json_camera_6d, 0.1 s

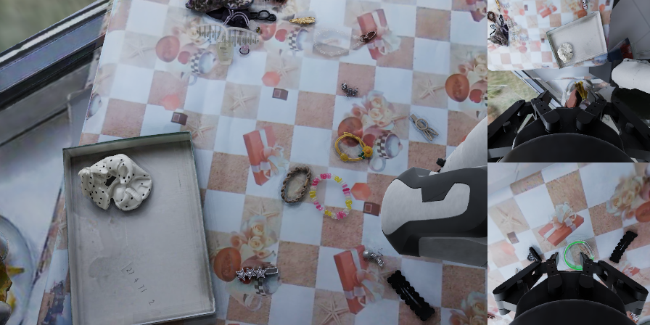R 303 79 948, 0 35 94, -46 83 -31, 47. L -334 -66 690, -1 32 95, -18 93 -32, 85. Camera 952, 0 -35 -94
{"right": {"position": [0.303, 0.079, 0.948], "rotation": [0.888, 0.430, -0.161, -0.459, 0.834, -0.306], "gripper": 0.047}, "left": {"position": [-0.334, -0.066, 0.690], "rotation": [0.984, 0.174, -0.048, -0.180, 0.931, -0.316], "gripper": 0.085}}

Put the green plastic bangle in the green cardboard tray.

{"right": {"position": [0.306, 0.068, 0.960], "rotation": [0.896, 0.415, -0.156, -0.443, 0.840, -0.313], "gripper": 0.047}, "left": {"position": [-0.334, -0.066, 0.690], "rotation": [0.984, 0.174, -0.048, -0.180, 0.931, -0.317], "gripper": 0.085}}
